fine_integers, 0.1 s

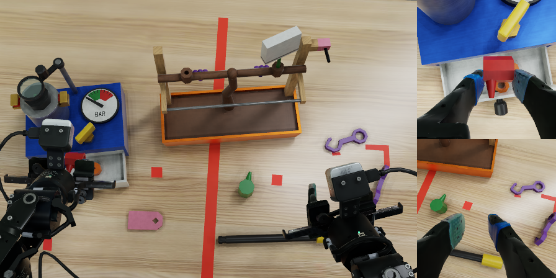R 253 -176 149, 74 22 -64, 28 -96 0, 23. L 286 224 75, 57 3 -82, 1 -100 -4, 30. Camera 54 -15 910, 33 2 -94, 6 -100 0
25277,-17564,14852,-27134,-3972,-12733,2261,28576,22423,7506,-29600,27,-9358,2959

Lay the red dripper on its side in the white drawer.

25281,-17569,14857,-27142,-3985,-12751,2238,28205,23744,7055,-29434,-836,-9578,13
